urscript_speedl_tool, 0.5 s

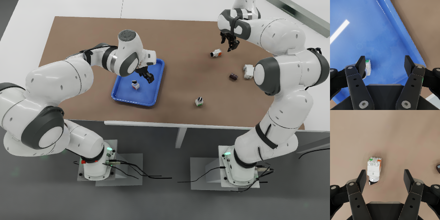R 371 926 812, 1 100 -1, 43 -2 -90, 68. L -105 912 577, 12 99 6, 72 -5 -69, 66. Camera 1022, 0 92 39, 100 0 0

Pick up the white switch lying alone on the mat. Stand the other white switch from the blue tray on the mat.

speedl(in_tool([-0.004, -0.017, 0.039, -0.01, 0.00, 0.08]), a=5) # right
rq_move(56) # right
speedl(in_tool([-0.027, -0.056, -0.007, -0.01, 0.00, -0.06]), a=5) # left
rq_move(62) # left
